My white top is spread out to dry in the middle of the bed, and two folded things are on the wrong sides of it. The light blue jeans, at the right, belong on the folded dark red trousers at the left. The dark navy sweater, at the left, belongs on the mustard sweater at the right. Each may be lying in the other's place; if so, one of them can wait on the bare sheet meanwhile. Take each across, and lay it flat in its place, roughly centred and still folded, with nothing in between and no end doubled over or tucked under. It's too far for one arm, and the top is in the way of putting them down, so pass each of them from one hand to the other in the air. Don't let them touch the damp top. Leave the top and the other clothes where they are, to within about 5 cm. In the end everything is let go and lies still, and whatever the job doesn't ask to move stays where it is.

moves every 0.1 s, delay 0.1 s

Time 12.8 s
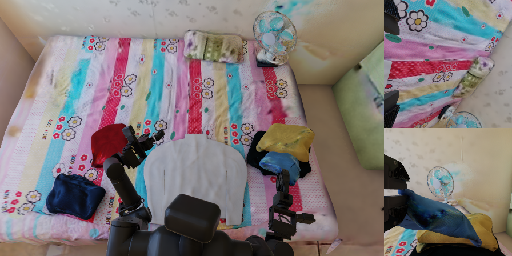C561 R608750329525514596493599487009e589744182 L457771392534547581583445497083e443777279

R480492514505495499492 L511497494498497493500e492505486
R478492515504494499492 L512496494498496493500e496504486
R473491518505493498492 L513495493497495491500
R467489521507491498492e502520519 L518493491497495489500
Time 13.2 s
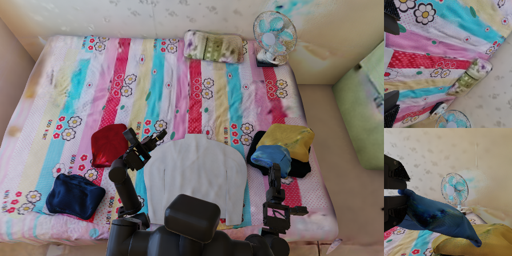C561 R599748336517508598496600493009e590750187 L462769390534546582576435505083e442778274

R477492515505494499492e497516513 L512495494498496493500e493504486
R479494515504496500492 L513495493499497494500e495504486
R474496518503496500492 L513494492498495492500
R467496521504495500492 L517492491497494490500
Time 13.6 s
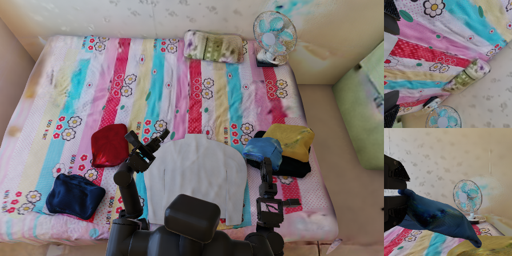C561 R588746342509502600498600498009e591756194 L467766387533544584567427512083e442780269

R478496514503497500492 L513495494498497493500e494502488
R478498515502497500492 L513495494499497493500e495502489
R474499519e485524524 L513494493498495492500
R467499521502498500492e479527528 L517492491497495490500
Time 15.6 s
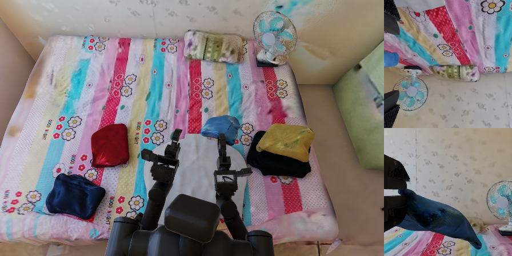C561 R539751376497496600498600504009e573780238 L491752376526537589507407537083e448782257

R477498515e498500524 L514496497499497495500e498499511
R481497513e503498524 L516498499500499498500e495499513
R480497513502499499492 L516500501500499499500
R478497512 L516500501
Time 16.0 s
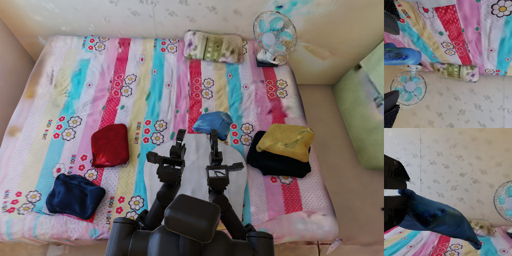C561 R530752382495495600497600505009e570781247 L497751375525537590499408538083e449781261

R483497510 L513500502500500499500e497498514
R487496509502499500492e506496520 L510500502500500499500e490498518
R491496506e513495520 L508500501
R492494505 L508500500
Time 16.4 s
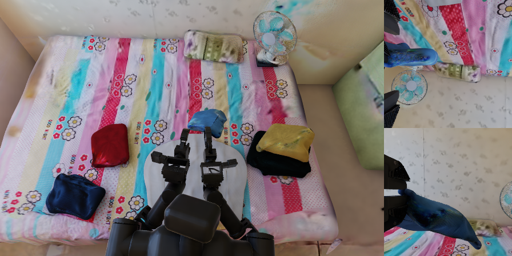C561 R523753386494495600497600505009e568780253 L502751376525537590497408538083e448781265

R491495504 L506501501e491497516
R493496504 L506500501e487496520
R494495504e508496513 L505500502
R494495504502499500492e511494515 L506500501
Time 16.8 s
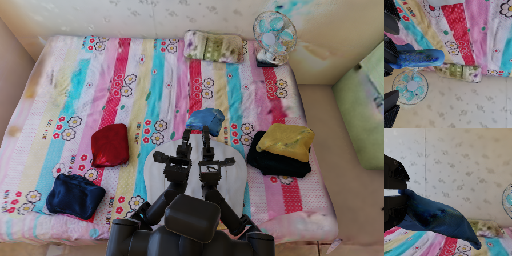C561 R521753387494494600497600505009e568779257 L504751376525537590497408538083e445780270

R493494504502498499492 L505501501e492496516
R496495502 L504500501e487494520
R498495501 L502500501
R499496500e503498505
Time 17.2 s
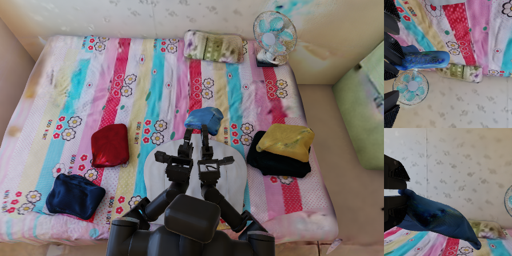C561 R519753388492494600497600506009e571778260 L505751376525537590497408538083e443779274

R499496500e503498505
R499495500
R499495500
R500496500
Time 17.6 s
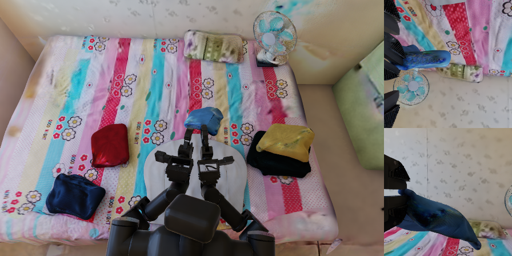C561 R519753388492494600497600506009e571778261 L505751376525537590498408538083e442778274

R500497500
hold
hold
hold
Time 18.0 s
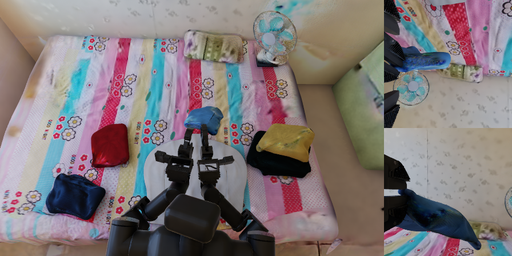C561 R519752389492493599497600507009e571778261 L505751376525537590498408538083e442778275

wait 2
L502502505
L503504509500500501500
L505508518501501504500e491492520
L507510526502502506500e488489526
L507511530503502506500
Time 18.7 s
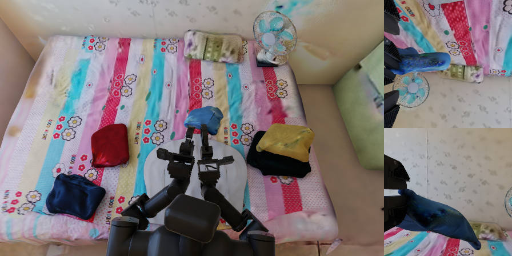C561 R519752389492493599497600507009e571778261 L507754382525537589501407538083e441777279

L508511529502502505500
L505508517501501503500
L504504515e497492515
L506505516e497491517
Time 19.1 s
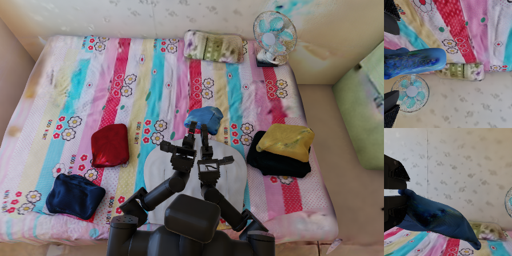C561 R519752389492493599497600507009e571778261 L509758391525536590507407536083e440774285

L504505516500501502500
L504504513
L503503511
L503503509
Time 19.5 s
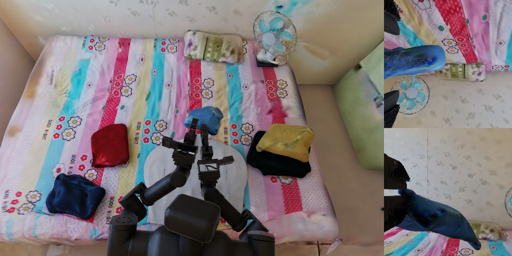C561 R519752389492493599497600507009e571778261 L511761397525537590508407536083e439771290

L504502508e498493510
L504501507e497492512
L502499504
L502501504
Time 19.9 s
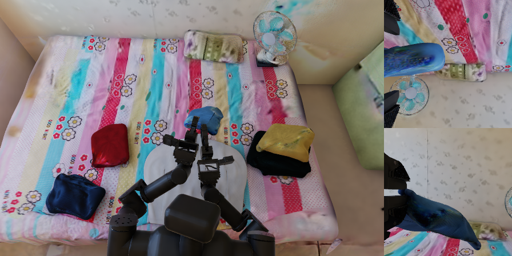C561 R519752389492493599497600507009e571778261 L512762400525537590508407536083e439769293

L501503506
L502502505
L502499503500500499460e498495507
L502499501500500499460e497495506
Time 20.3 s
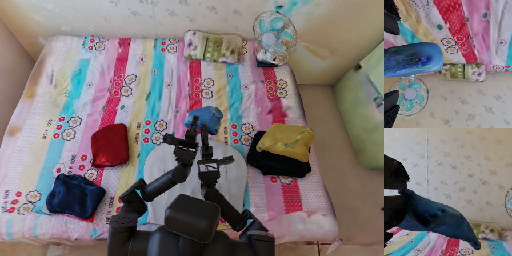C561 R519752389492493599497600507009e571778261 L512763402525537590508407536081e439768294

L501499500501500501460
L501500499500500501460
R500498500 L501503499499500500460
R499497499 L501504499499500500460
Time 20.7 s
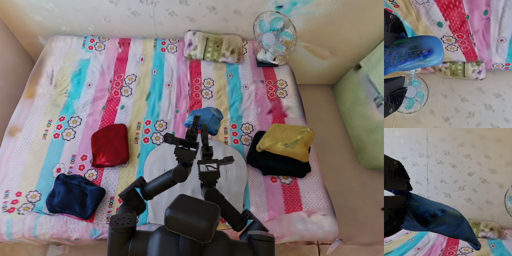C561 R519753389492494600497600506009e571778261 L512761402525536590508407535044e438767296

R499497499 L500504499499500500460
R499497499 L500504499499500500460
R499497500 L500504499
R499497500 L500504499
R499498500 L500505499
R499498500 L500505499
R499498500 L500505499
R499498500 L500505499
R499498500 L500505499
L500505499
L500505499
L500505499
L500505499
L500505499
L500505499
R500499500501500500521 L501506498
R500499500501500500521 L501506498
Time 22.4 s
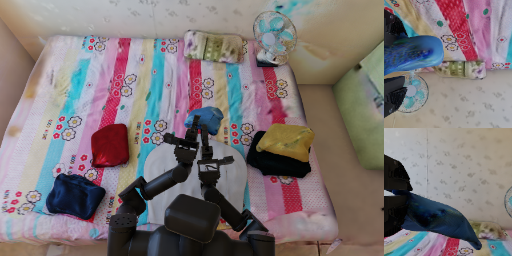C561 R519752389492493599497600507010e571778261 L512761403525535590508406534044e438767296

R500501500500500500517 L501506498
R500505500498500500506 L501505499
R500506500 L501504499
R500505500 L501502499
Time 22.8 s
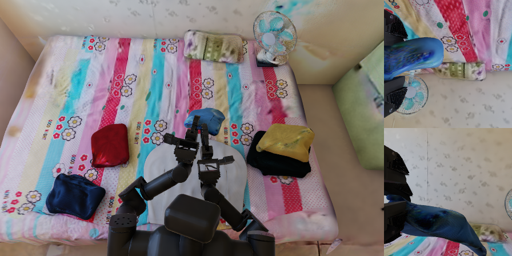C561 R519751389492492599497600508029e571778261 L512762402525536590508407535043e438767295

R500504500
R500504500
R504504494500500500504
R507504488
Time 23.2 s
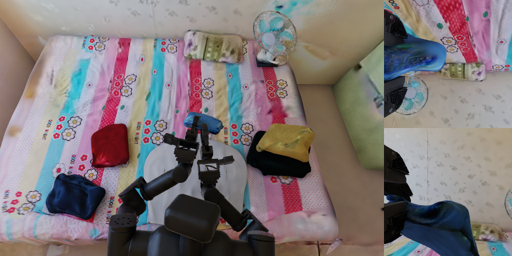C561 R519751388492492599497600508030e572778261 L513762402525536590508407536043e438767295

R515503479497500499515 L491499501
R524502474494501499513 L480498502501497500460
R527506479490501499521 L469494502502496500464
R525506485489501499516 L465492501503496499464e476498496
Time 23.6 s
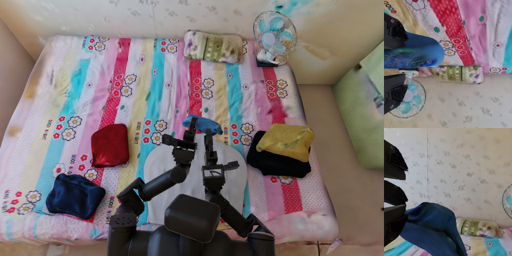C561 R524751380492497600498600503044e578777255 L508764402523538590508407537036e435768294

R525503489490501499510 L462493502503496500464e475498495
R524504490490501499516 L464493502503496500490
R524504490489501499513 L464493501503496500490
R523504490489501499510 L462493501503495500490
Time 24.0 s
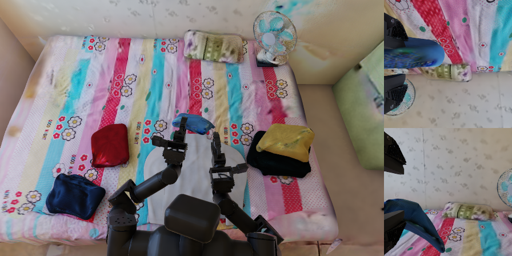C561 R533751375492511599500599489061e586775253 L494764402518536592507407535036e426768291

R517503494493501499500 L474493501502497499490
R517503495493501499511 L474493501502497499490
R519506493490500499510 L468492501503496500490
R522502492491501499509 L461492502503495500490
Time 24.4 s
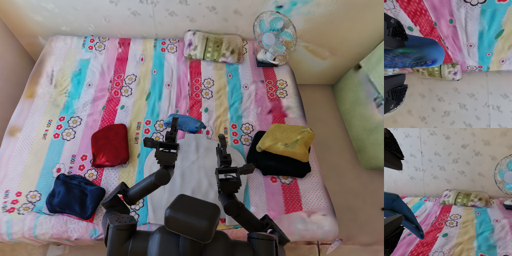C561 R539752372492523597501597477072e592773253 L481764402513535593505406534036e420767288

R516501494494501499500 L474493501502497500490e489501489
R511503496495501499506 L474493501503497500490e490502488
R511505497495501499500 L469493500503497499490
R511504497495501499500 L461493501503496500490
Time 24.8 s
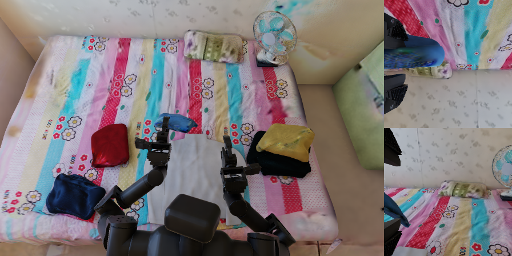C561 R543752369492530595502595470079e596771253 L471764402509534594504406533036e415767284

R509504498496501499500 L473492501502497500490
R506503500 L474492501502497500490
R504505500 L469492501503496500490
R504505500 L461492501503495501490
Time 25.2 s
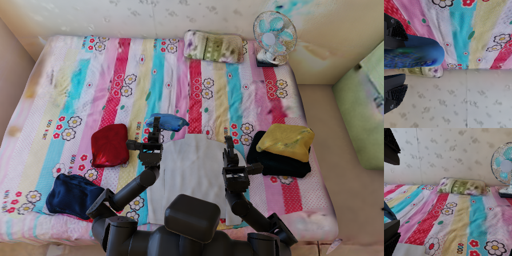C561 R545751369493533594503595467082e597769254 L457764403504532595502405532036e408766279

R504505500 L474493500502497500490
R504505500 L474492500503497500490e492500488
R503504500 L469492499503497500490e490499485
R502503500 L461493499503496500490
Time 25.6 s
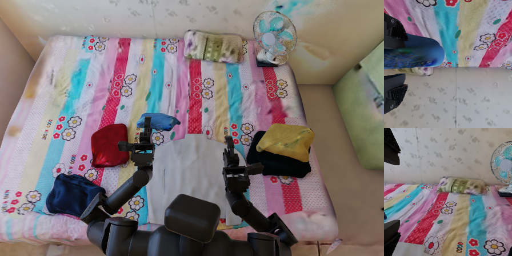C561 R546752369493533594503594467082e597769254 L445764403499531595501405531036e403764275

R501503500 L473492499503497500490
L475493497502497500490
L470493496503497500490
L462492496503496501490
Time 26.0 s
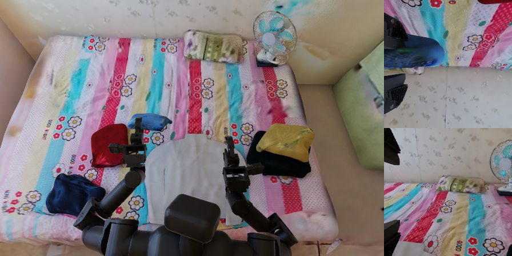C561 R546753369493534594503594466082e597769254 L433764401494530595500405530036e398763270

L474493496502497501490
L476492496503497501490e494498487
L470492495503497500490e493498484
L463493494503496500490
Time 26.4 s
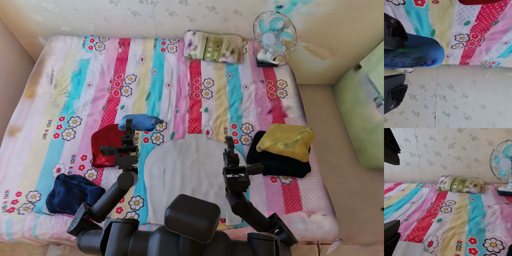C561 R546753369493534594503594466082e597769254 L420764400489528595499404528036e394760264

L474493496502497501490
L475493496502498501490
L470494496503497500490
L462493495503496501490
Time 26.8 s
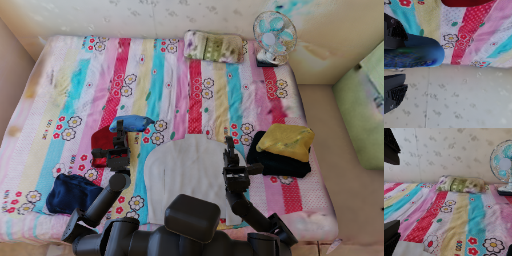C561 R546753369493534594503594466082e597769254 L409764397485527595498404527036e391759259

L474495496502497501490
L473495497502497501490e498499490
L469498498502498501490
L461499497502497501490
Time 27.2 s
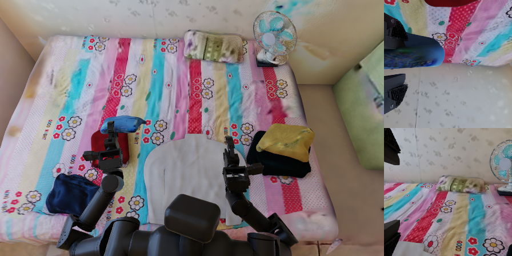C561 R546753369493534594503594466082e597769254 L397765396481525595497403525036e389757254

L474497498502497501490
L475497499502498501490
L470500499502498500490
L461502498502497501490e501501492
